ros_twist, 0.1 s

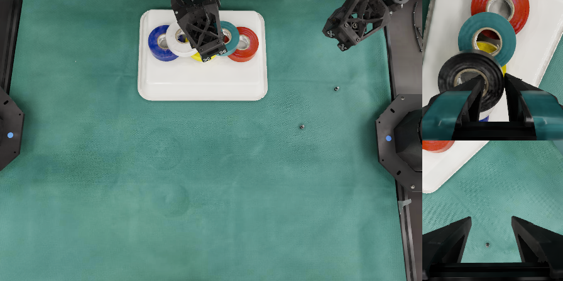R 194 -239 165, 22 25 -94, 77 -64 1, 40. L 185 -5 116, 10 -24 -97, -93 -36 0, 22. Camera -131 3 678, 19 -3 -98, 1 -100 3

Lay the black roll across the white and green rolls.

right_twist: {linear: {x: 0.000, y: 0.000, z: 0.000}, angular: {x: 0.00, y: 0.00, z: 0.00}}
right_gripper: {position: 0.040}
left_twist: {linear: {x: 0.005, y: -0.011, z: -0.019}, angular: {x: 0.00, y: 0.00, z: 0.00}}
left_gripper: {position: 0.007}
